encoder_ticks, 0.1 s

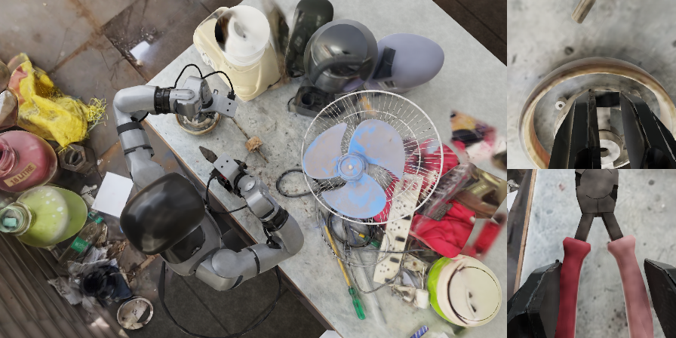R joints -65 -29 41 -35 60 81 17, 168 60 55, -9 63 -77, 99 11 -2, 55. L joints -82 84 -68 -20 -32 75 -61, 251 221 49, 5 -10 -99, -84 -54 1, 16. Camera 150 -93 938, 9 11 -99, 75 -66 -1
1309,1721,2514,1645,2736,2974,2239,55,1115,3005,1280,1817,1681,2899,1355,16

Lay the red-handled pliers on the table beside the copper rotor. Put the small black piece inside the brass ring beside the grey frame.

1251,1775,2593,1716,2761,2960,2169,41,1142,2999,1291,1828,1665,2894,1390,0
